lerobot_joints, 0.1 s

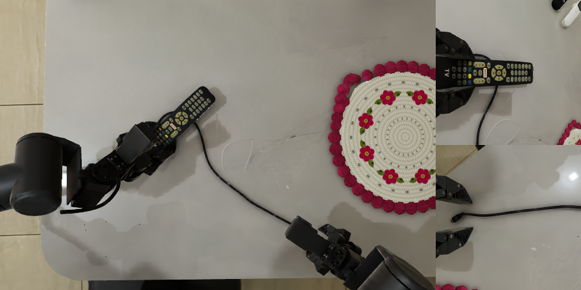R joints -70 -113 117 -145 -30 54 18, 120 -426 29, 0 -1 -100, 82 -57 1, 42. L joints -49 33 -83 -113 81 42 43, 366 -66 32, 42 -46 -79, -73 -68 0, 48. Camera 305 -158 902, 4 -4 -100, -1 -100 4
{"right_j1.pos": -70.1, "right_j2.pos": -113.1, "right_j3.pos": 116.6, "right_j4.pos": -145.1, "right_j5.pos": -30.1, "right_j6.pos": 53.5, "right_j7.pos": 17.9, "right_grip.pos": 39, "left_j1.pos": -49.4, "left_j2.pos": 33.2, "left_j3.pos": -82.5, "left_j4.pos": -113.5, "left_j5.pos": 81.1, "left_j6.pos": 41.9, "left_j7.pos": 42.8, "left_grip.pos": 44}

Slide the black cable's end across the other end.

{"right_j1.pos": -70.8, "right_j2.pos": -112.9, "right_j3.pos": 117.8, "right_j4.pos": -144.7, "right_j5.pos": -31.5, "right_j6.pos": 53.1, "right_j7.pos": 16.4, "right_grip.pos": 32, "left_j1.pos": -49.5, "left_j2.pos": 33.3, "left_j3.pos": -82.4, "left_j4.pos": -113.4, "left_j5.pos": 81.2, "left_j6.pos": 41.9, "left_j7.pos": 42.5, "left_grip.pos": 4}
